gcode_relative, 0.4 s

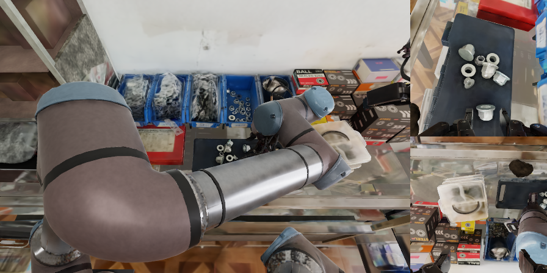R 372 -366 433, 49 -1 -87, -1 100 -2, 87. L 468 -156 98, 14 35 -93, 97 13 19, 39. Camera 79 3 765, 54 1 -84, 1 -100 -1

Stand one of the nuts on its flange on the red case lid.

T2 G91 G1 X4.4 Y9.3 Z-23.7 A0.0 B0.0 C0.9 S38.8
